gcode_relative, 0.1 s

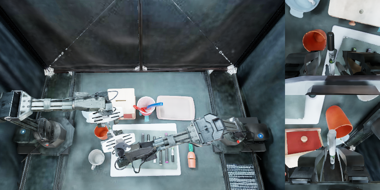R -16 144 153, 53 45 -72, -34 89 30, 13. L 26 154 166, 1 1 -100, 23 -97 -1, 42. Camera -239 -4 1061, 42 -1 -91, -1 -100 0

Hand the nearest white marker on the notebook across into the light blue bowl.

T1 G91 G1 X0.0 Y0.0 Z0.0 A0.0 B0.0 C0.0 S0.0
T2 G91 G1 X0.0 Y0.0 Z0.0 A0.0 B0.0 C0.0 S0.0
